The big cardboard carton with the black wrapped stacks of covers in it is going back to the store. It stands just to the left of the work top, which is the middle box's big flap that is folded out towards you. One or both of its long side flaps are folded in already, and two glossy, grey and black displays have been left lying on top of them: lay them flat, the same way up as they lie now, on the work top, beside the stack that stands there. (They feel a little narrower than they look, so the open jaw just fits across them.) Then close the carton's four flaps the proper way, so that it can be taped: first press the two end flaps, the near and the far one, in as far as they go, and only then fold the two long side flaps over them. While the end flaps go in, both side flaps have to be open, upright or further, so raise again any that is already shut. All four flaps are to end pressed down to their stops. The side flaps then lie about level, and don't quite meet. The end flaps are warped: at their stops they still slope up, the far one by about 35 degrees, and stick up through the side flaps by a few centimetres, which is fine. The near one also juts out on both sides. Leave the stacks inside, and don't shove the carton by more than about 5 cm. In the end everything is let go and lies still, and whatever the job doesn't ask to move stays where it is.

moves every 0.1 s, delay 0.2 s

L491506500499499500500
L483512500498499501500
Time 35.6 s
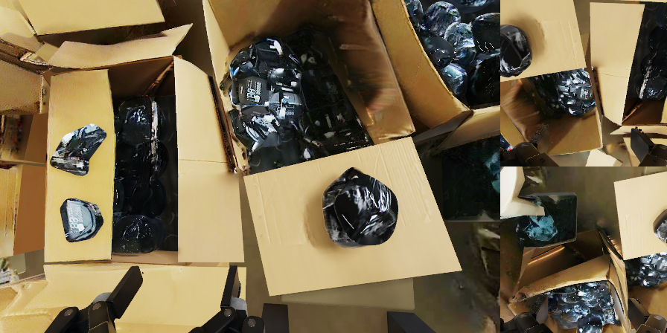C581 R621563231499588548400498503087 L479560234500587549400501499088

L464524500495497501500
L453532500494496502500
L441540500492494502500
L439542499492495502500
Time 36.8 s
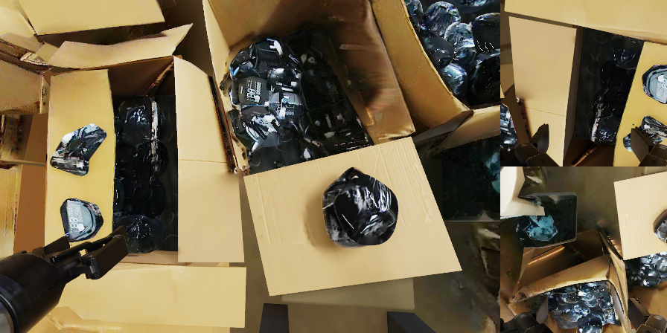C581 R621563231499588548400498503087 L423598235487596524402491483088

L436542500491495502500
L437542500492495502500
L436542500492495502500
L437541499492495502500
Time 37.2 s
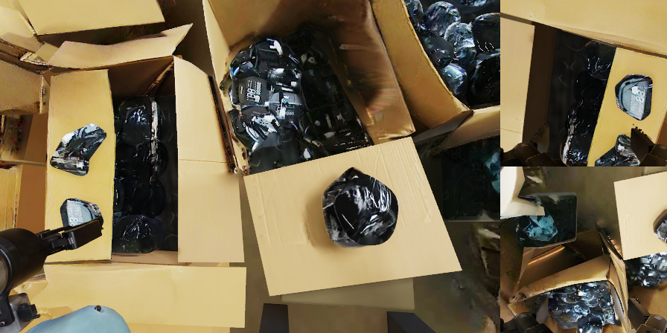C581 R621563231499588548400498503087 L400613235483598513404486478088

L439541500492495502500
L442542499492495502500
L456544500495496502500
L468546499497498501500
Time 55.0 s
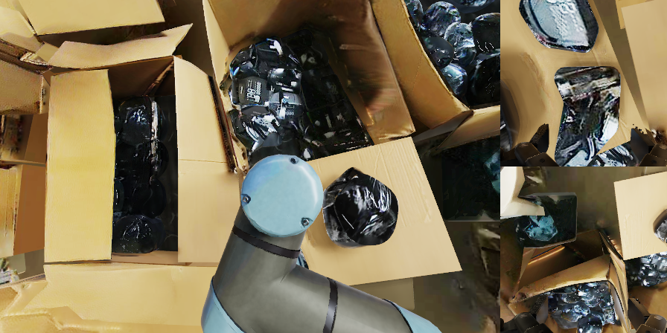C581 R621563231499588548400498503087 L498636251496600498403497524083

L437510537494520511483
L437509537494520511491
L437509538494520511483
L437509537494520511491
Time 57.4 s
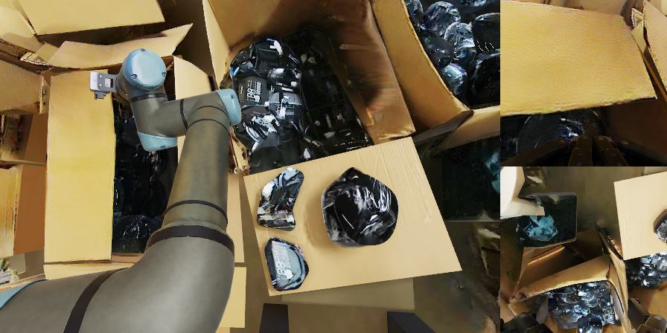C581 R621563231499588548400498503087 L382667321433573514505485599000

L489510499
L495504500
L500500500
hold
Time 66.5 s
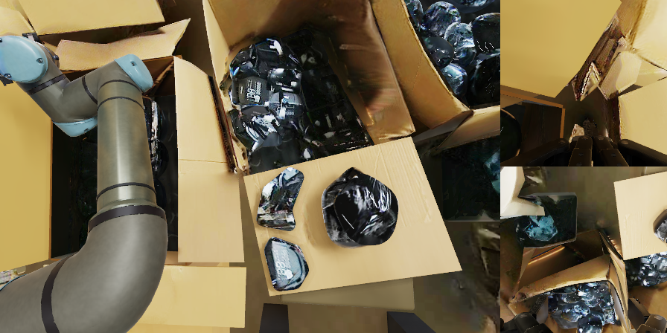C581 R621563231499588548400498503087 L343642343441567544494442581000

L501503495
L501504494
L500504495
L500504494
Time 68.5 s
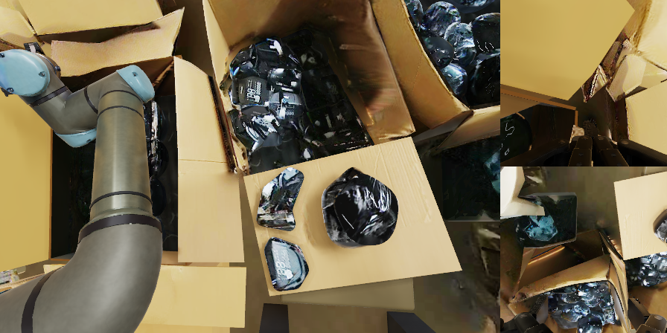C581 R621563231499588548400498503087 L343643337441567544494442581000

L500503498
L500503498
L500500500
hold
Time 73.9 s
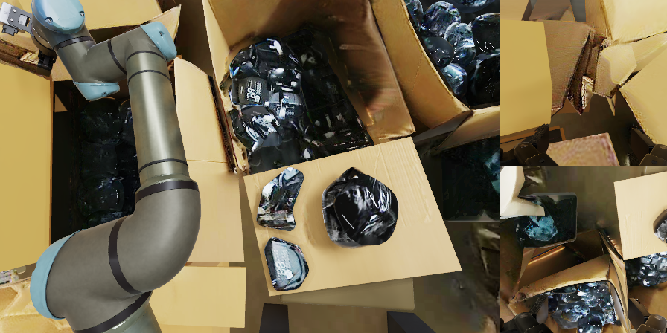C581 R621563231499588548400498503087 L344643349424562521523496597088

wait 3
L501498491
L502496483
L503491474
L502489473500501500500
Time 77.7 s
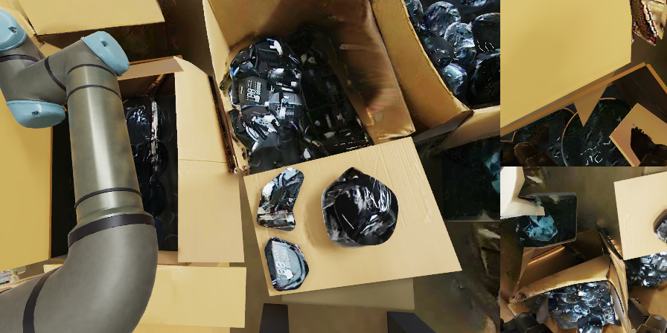C581 R621563231499588548400498503087 L346654316454589497533521592088

L500505499
L500505499
L500504499
L500503500
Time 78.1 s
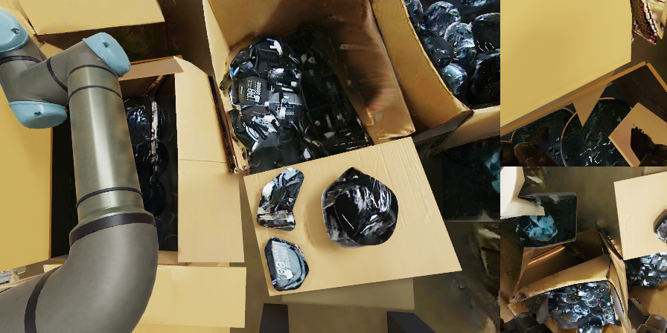C581 R621563231499588548400498503087 L346655316454589497533521592088

L500503500
L500503500
L500502500
L500502500
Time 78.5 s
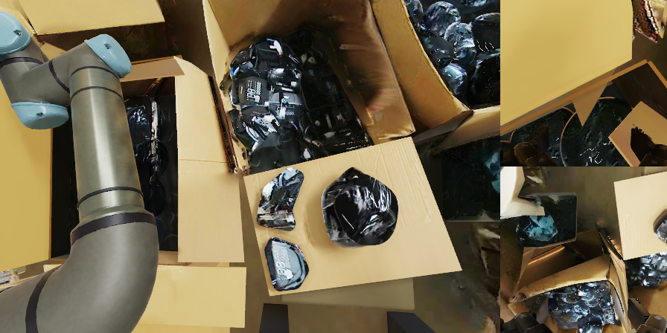C581 R621563231499588548400498503087 L346656316454589496533521592088

L500500500
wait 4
L503491497
L506481495
L512463487501499500500
L516451483502497499500
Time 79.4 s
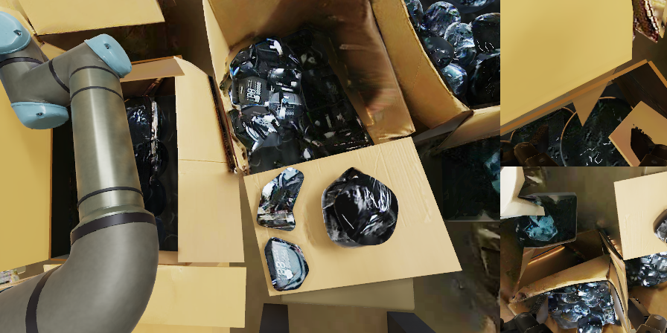C581 R621563231499588548400498503087 L347654315454589496533521592088

L521458468507489496492
L523471459511483493492
L524488447515475490483
L524493444517473488490
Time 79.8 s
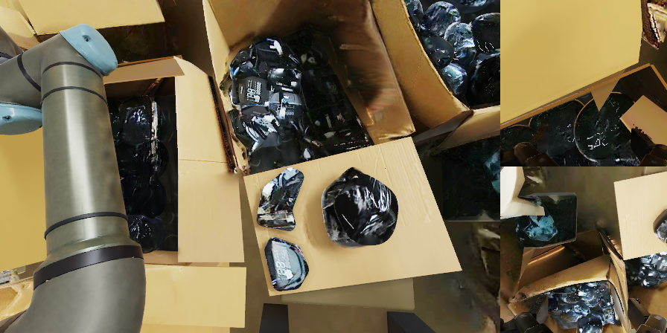C581 R621563231499588548400498503087 L353640305458591497523513596080

L524498442518470487482
L525498442518470487490
L524497442518470488482
L525498441518470488490
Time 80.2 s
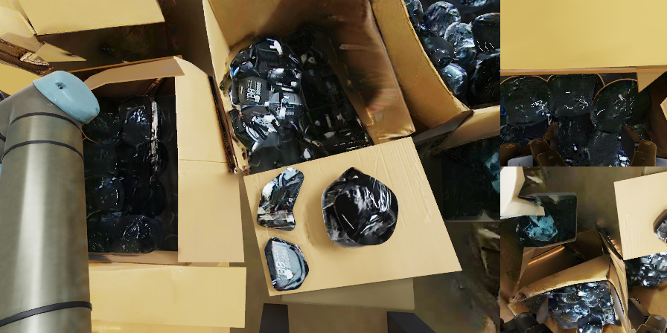C581 R621563231499588548400498503087 L362639284474596505487492599062

L524497442518471488482
L524498442518471487490
L524498442518471487482
L524498442518470487491
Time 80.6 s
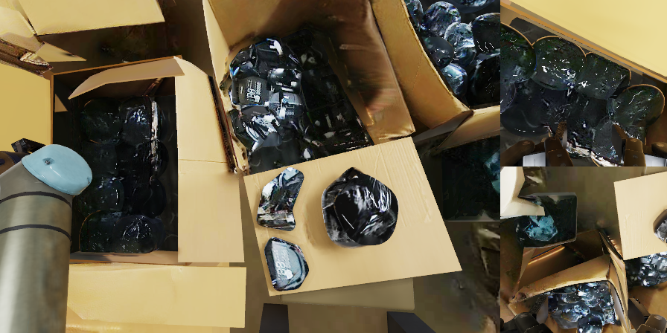C581 R621563231499588548400498503087 L370639262486597519450477583044

L524498442518470488482
L524498442518470488490
L524498442518470488482
L524497442518470487490
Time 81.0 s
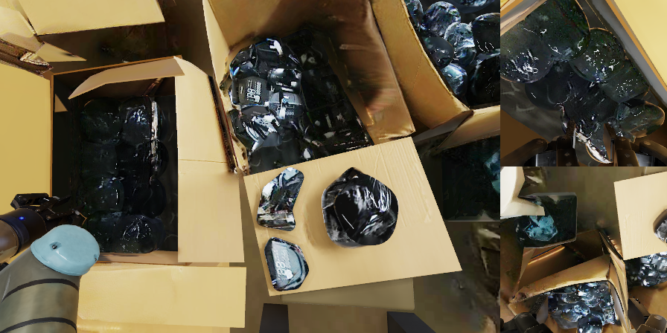C581 R621563231499588548400498503087 L378639240491593536419472552026

L522499441517473488482
L519500440516475489490
L514503438515479492485
L511504437513482494493
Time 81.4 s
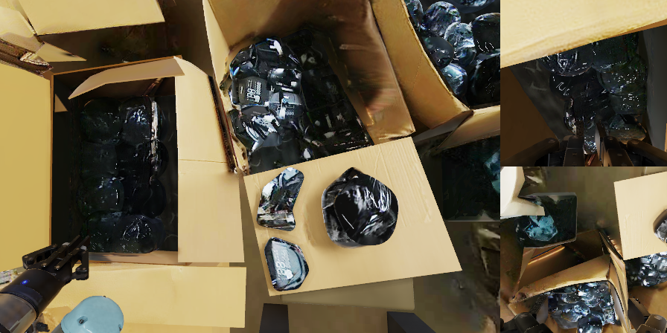C581 R621563231499588548400498503087 L385639219490585552403480515007

L507507434511487497494
L504509433510490499500
L498512430508495501500
L495515429507498503500
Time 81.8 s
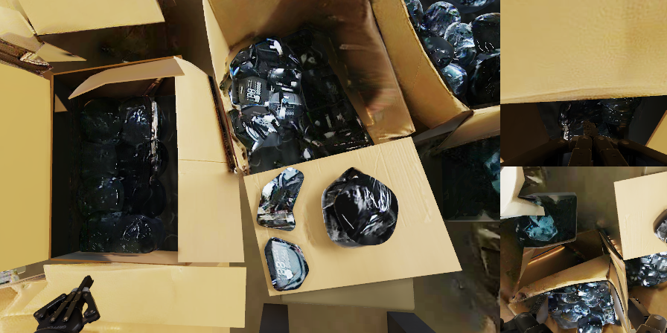C581 R621563231499588548400498503087 L387641195484577562401485493001

L493515428506500504500
L494516429506500505500
L494520442505500504500
L493525455504500503500
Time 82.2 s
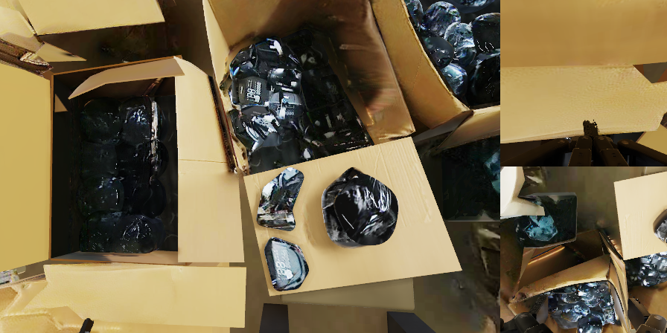C581 R621563231499588548400498503087 L385647169480571568402482490001

L494536480
L495543496
L497547511
L498545514
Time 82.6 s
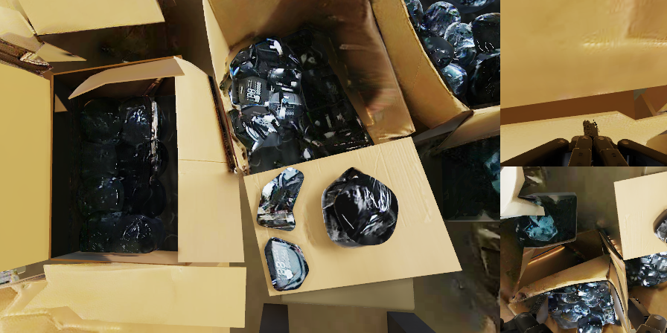C581 R621563231499588548400498503087 L382658158479568570403480490001

L498536521
L498529526
L498521525
L498518521
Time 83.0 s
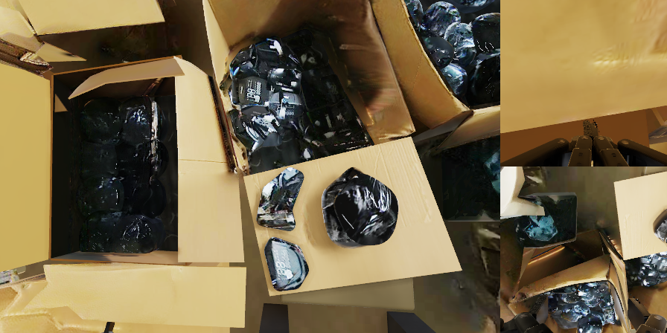C581 R621563231499588548400498503087 L381673165479568570403480490001

L499510512
L500504506
hold
hold
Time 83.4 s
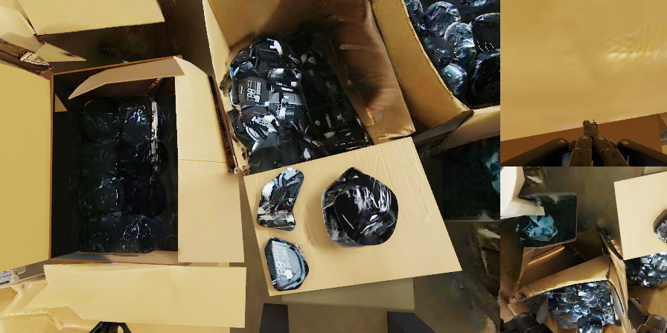C581 R621563231499588548400498503087 L381677171479568570403480490001

L501489500
L502479499500500501500
L502466500
L503462501
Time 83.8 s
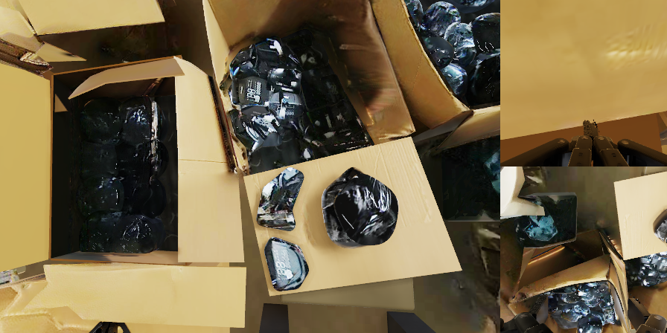C581 R621563231499588548400498503087 L382674171479568570403480490001

L503454507
L504451512
L503450520
L504450526
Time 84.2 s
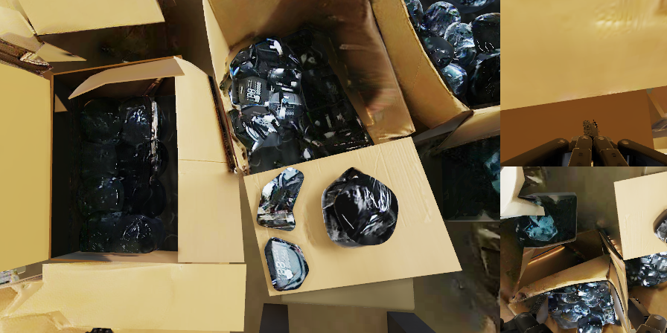C581 R621563231499588548400498503087 L383659172478568570403479489001

L504454533
L500500500
L500500500
L499519487
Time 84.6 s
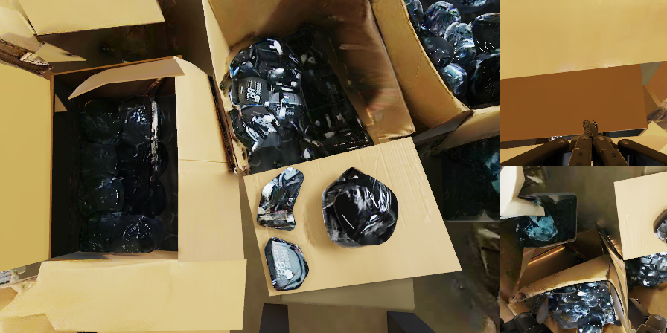C581 R621563231499588548400498503087 L384646178477568570403479489000

L498514491
L499502498
hold
hold
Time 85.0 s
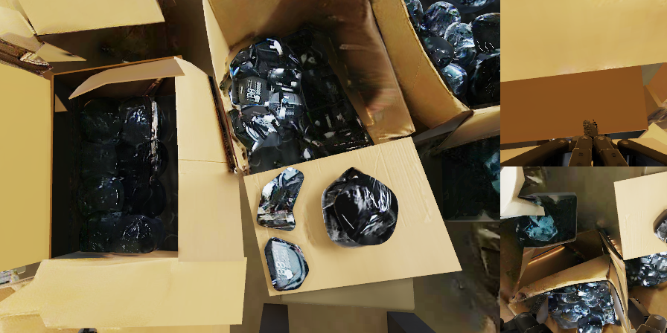C581 R621563231499588548400498503087 L383651175478568570403479490000

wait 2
L500496504506500500500
L501493507512500500500
L501489512520500500500
L501487514523501500500
L500485516521502500500
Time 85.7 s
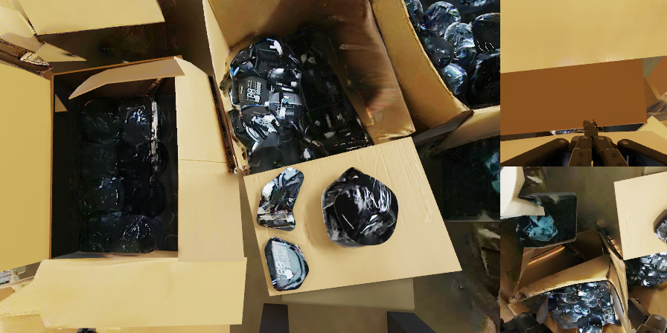C581 R621563231499588548400498503087 L383648178478558578403481487000

L501484515517502500500
L501482517509501500500
L502481518504500499500
L501480525496499500500
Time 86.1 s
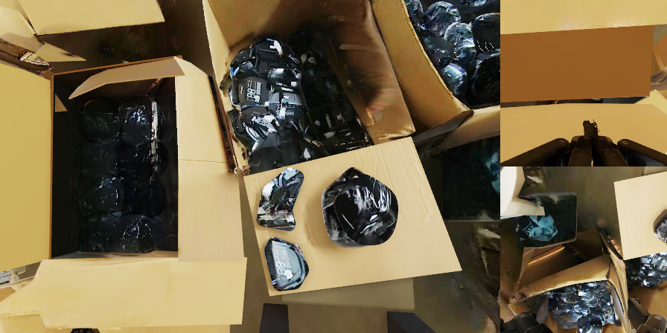C581 R621563231499588548400498503087 L384643183480539590402485485000

L501482529492499500500
L501484538488499500500
L501486542486499500500
L501492546484499500500
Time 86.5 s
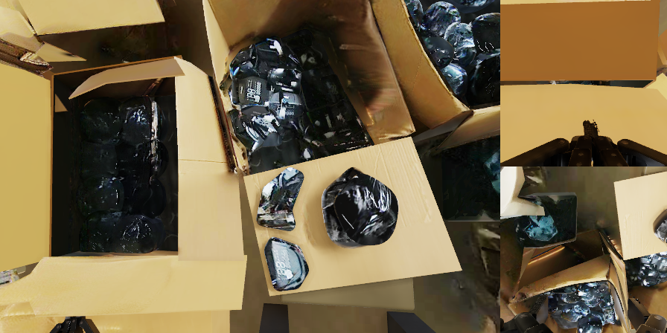C581 R621563231499588548400498503087 L384636194480546586402484485000

L500498546483499500500
L500507547481499500500
L499511547480499500500
L498521545477499500500
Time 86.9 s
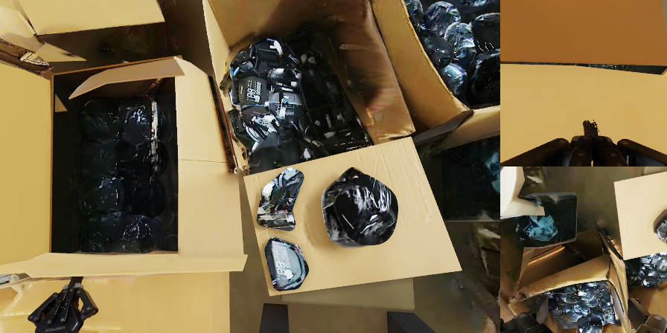C581 R621563231499588548400498503087 L385635211478564574403481488000

L497527542476498500500
L497536535475498501500
L497540529476498501500
L498535519481499500500
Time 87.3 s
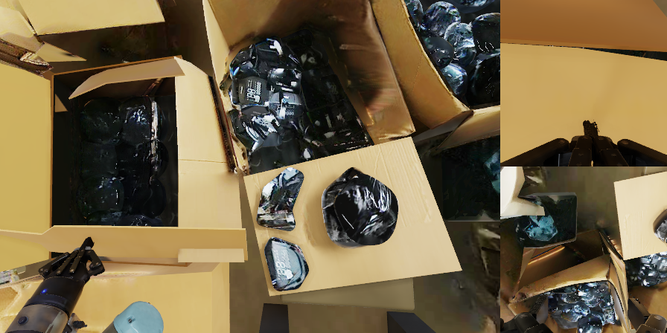C581 R621563231499588548400498503087 L385645226476582552403477492000

L498526512486499500500
L499512504494499500500
L500505502
hold
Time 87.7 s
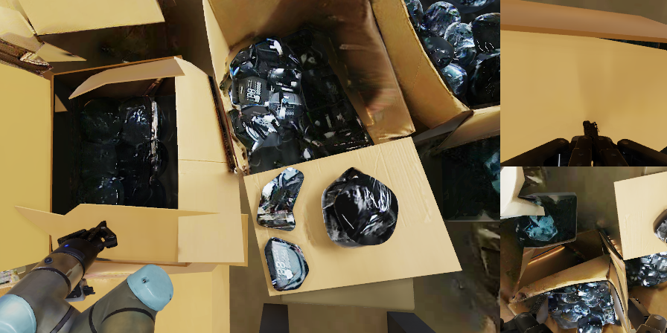C581 R621563231499588548400498503087 L384655232475591534403475496000

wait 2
L500501500
L500502500
L500502500
L500503500
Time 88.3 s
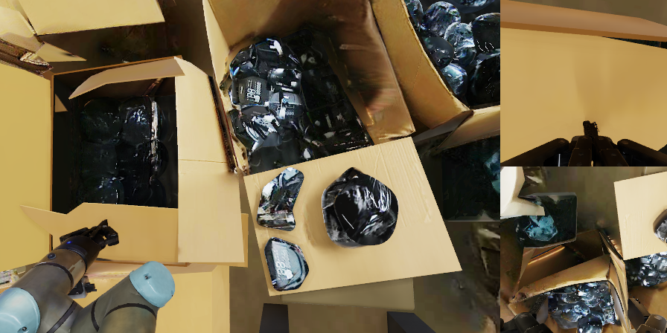C581 R621563231499588548400498503087 L384655232474590534403474496000

L500503500
L500503500
L500502499
L500503499
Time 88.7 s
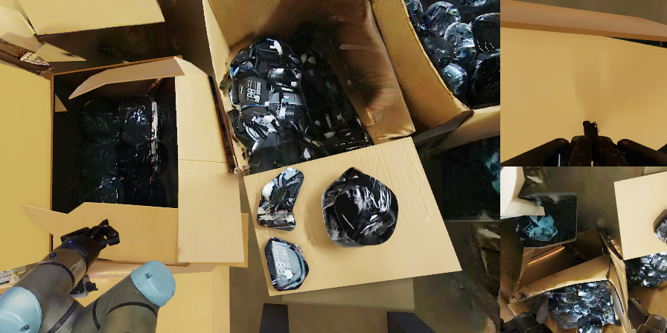C581 R621563231499588548400498503087 L384656232474590534403474496000

L500503499
L500503500
L500502500
L500503500
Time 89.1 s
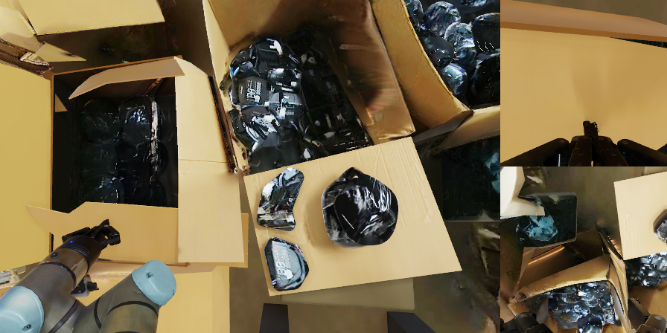C581 R621563231499588548400498503087 L384657232475590534403474495000

L500503500
L500503499
L500500500
hold
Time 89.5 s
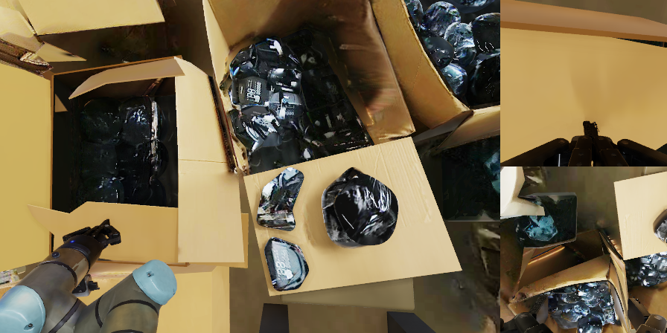C581 R621563231499588548400498503087 L384657232474590535403474495000

L500499500
L500499500
hold
L500499500
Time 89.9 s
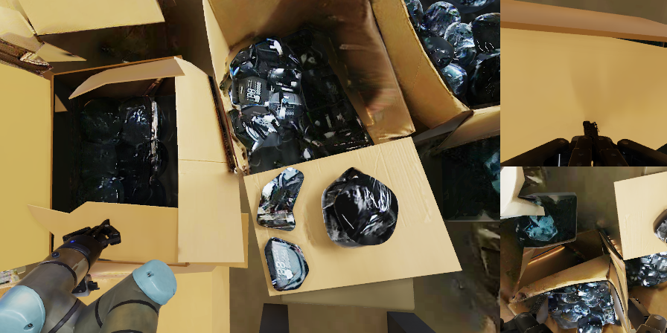C581 R621563231499588548400498503087 L384657232475590534403475496000

hold
L495491497
L489484494
L477465488
L469454484
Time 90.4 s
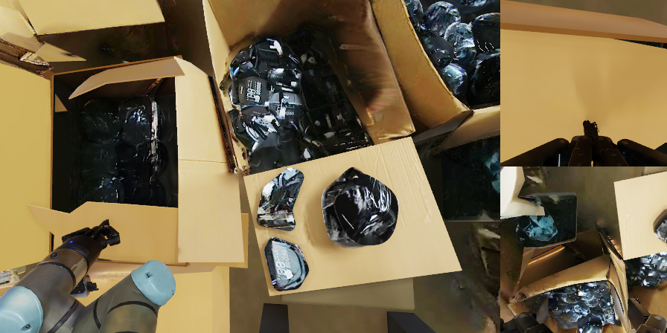C581 R621563231499588548400498503087 L383655231475590534403475496000

L461447483502505501500
L459450484502509502500
L454458488504519504500
L452463492506526506500
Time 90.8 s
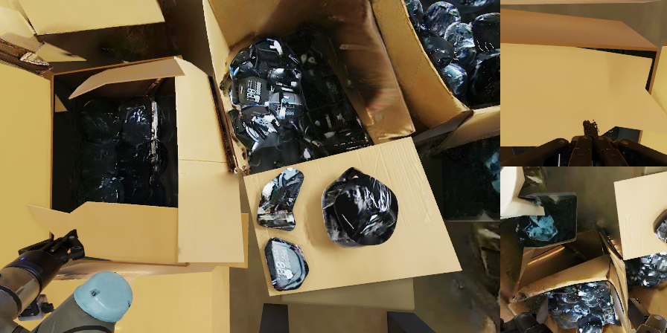C581 R621563231499588548400498503087 L370638226476590537403474500000

L450471495507533507500
L451473496507535507500
L450474496507536507500
L450474496508536506500
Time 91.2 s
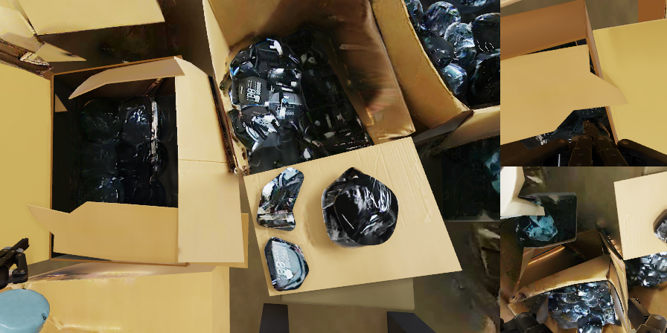C581 R621563231499588548400498503087 L352625224486585551412465533000

L450474496508535507500
L450474496508535507500
L451477495507534507500
L451479495507533506500
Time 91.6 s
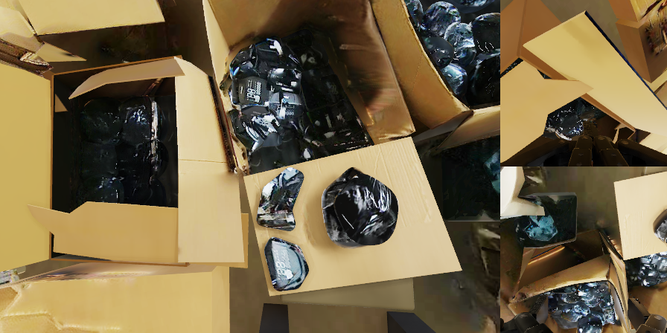C581 R621563231499588548400498503087 L334615223505578562438454563000

L456493495506526505500
L460505496505521504500
L468526496502511502500
L470536497501506501500
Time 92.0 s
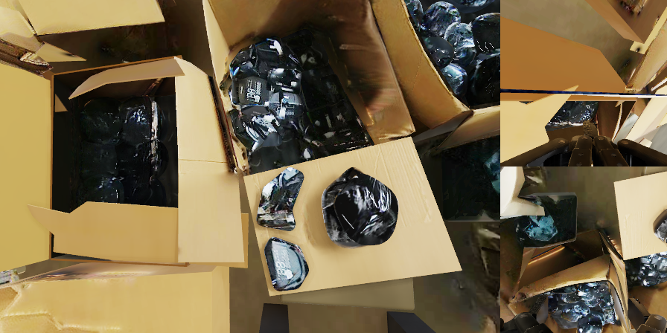C581 R621563231499588548400498503087 L318611222522574563466445576000

L478545497
L481543498
L497540499
L508537501
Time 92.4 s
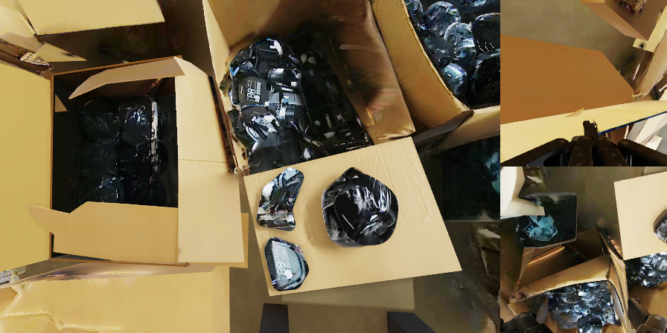C581 R621563231499588548400498503087 L309625222525574563471444578000

L516531501
L513524502
L507513501
L503506501
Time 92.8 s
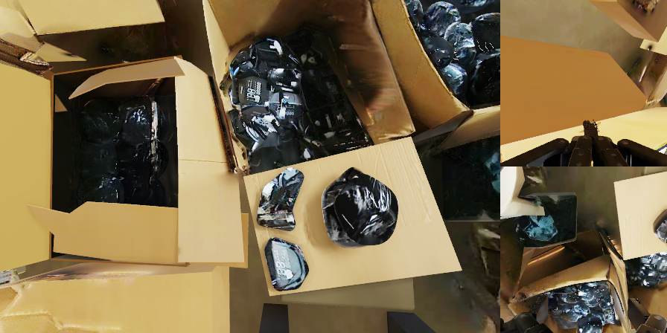C581 R621563231499588548400498503087 L312637222525574563471444578000

hold
hold
L508493501
L515486502
L524480503
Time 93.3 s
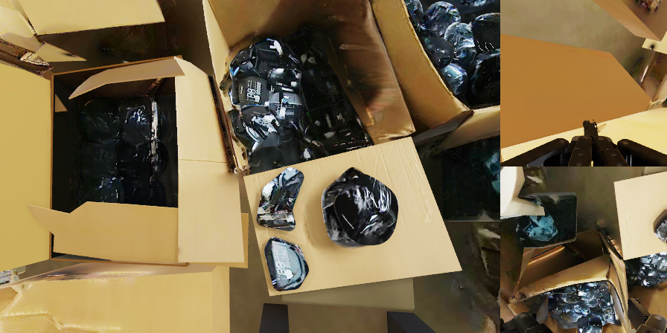C581 R621563231499588548400498503087 L313638222525574563471444578000

L527480503
L532482503
L533484503
L534488504
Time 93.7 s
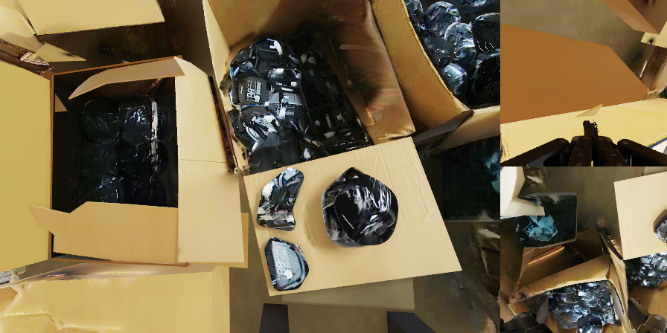C581 R621563231499588548400498503087 L323631223525574563471444578000

L535492504
L537495504499501501500
L538497503
L543503502495502503500
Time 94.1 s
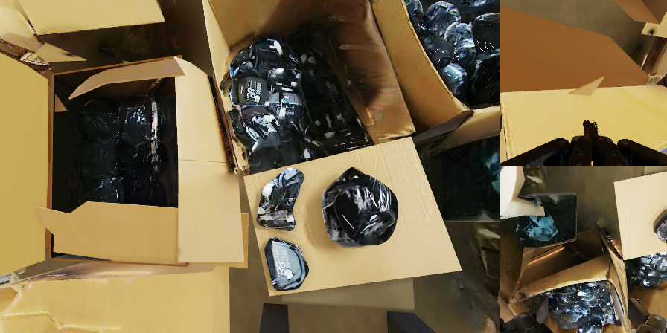C581 R621563231499588548400498503087 L336627224525574562471444578000

L547508501491502504500
L551518499487503506500
L550525498485503507500
L547536497485504508500
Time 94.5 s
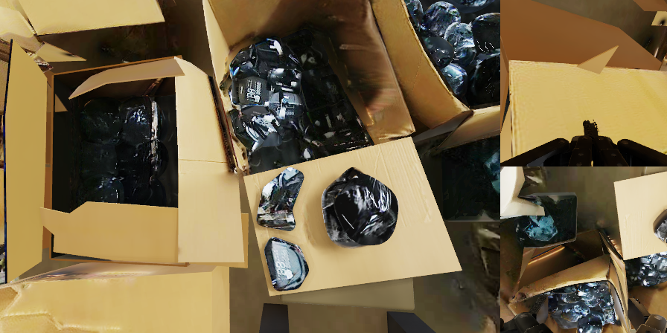C581 R621563231499588548400498503087 L352629224523581554476450583000

L542542497484504508500
L532548496485504507500
L524550496485503507500
L514541496489502505500
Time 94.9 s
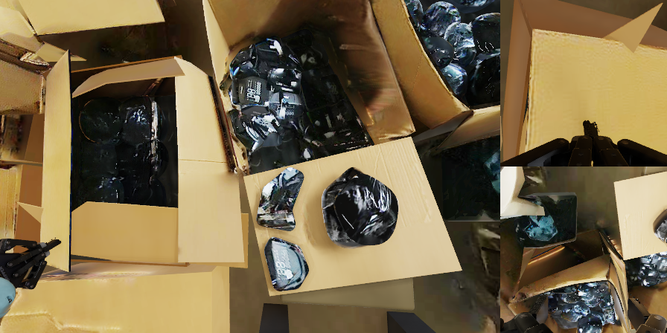C581 R621563231499588548400498503087 L368644222516592537485466593000

L510531496492502504500
L504515498496501501500
L502507499
L500502500
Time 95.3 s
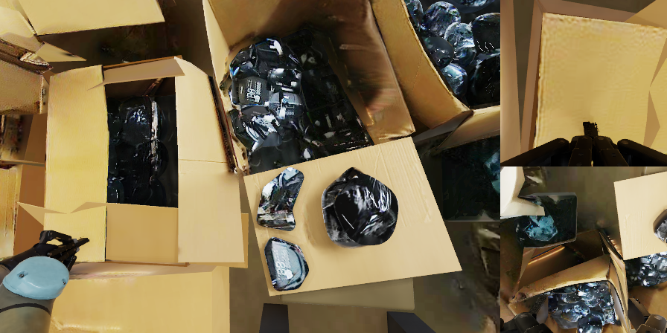C581 R621563231499588548400498503087 L372655221511596526489475596000

hold
hold
L499502500
L499502500
L499502500
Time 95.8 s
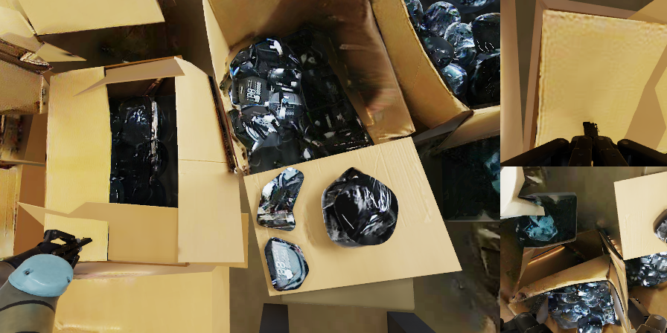C581 R621563231499588548400498503087 L372656221512596526489476596000

L500502499
L500503499
L500503499
L500503500
